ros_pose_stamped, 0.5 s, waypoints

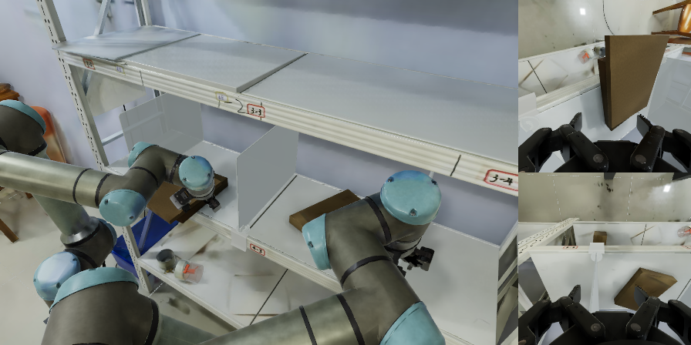R 372 -410 216, 46 1 -89, 1 100 1, 88. L 402 150 115, 49 44 -76, 12 82 56, 88. Camera -161 -411 778, 68 43 -60, 53 -85 0
right_pose: {position: {x: 0.3716, y: -0.4097, z: 0.2156}, orientation: {x: 0.007, y: 0.972, z: 0.005, w: 0.235}}
right_gripper: {position: 0.0876}
left_pose: {position: {x: 0.4015, y: 0.1497, z: 0.1147}, orientation: {x: 0.132, y: 0.928, z: 0.268, w: 0.225}}
left_gripper: {position: 0.0876}

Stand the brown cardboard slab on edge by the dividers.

left_pose: {position: {x: 0.3007, y: 0.1875, z: 0.0324}, orientation: {x: 0.260, y: 0.756, z: 0.552, w: 0.236}}
